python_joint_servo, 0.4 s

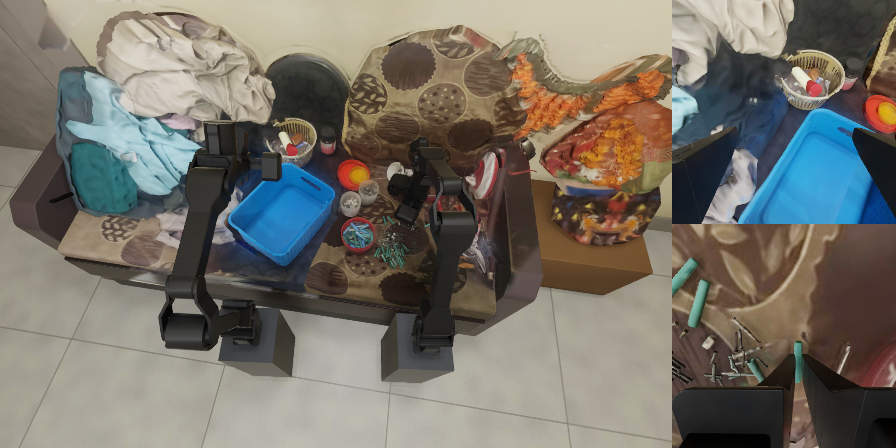R joints 2 122 86 -54 0 -62, 393 -217 14, 0 0 -100, 90 -44 1, 3. L joints -1 71 73 -44 0 1, 354 226 281, 75 0 -66, -2 -100 -2, 86. Camera -174 -15 966, 47 3 -88, 4 -100 -1
right.servo_j([0.037, 2.124, 1.506, -0.951, 0.004, -1.082])
right.gripper.move(0.003)
left.servo_j([-0.019, 1.231, 1.277, -0.769, -0.006, 0.016])
left.gripper.move(0.086)

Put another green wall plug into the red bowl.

right.servo_j([0.041, 2.091, 1.561, -1.040, 0.004, -1.085])
right.gripper.move(0.000)
